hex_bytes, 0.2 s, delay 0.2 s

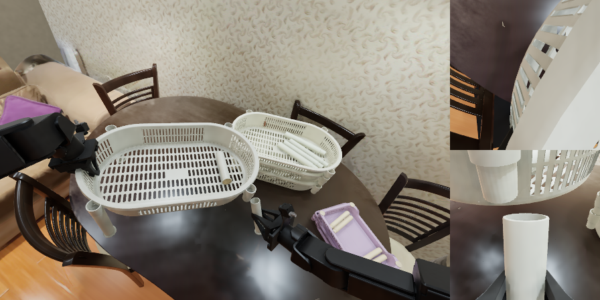R 177 559 289, -64 29 71, 75 2 67, 25. L -299 505 355, 25 97 6, 94 -26 21, 11. Camera 776, 10 71 69, 99 -14 0

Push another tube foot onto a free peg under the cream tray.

81C7FA8547FD8367DBFFF8078027FE800800800FFF
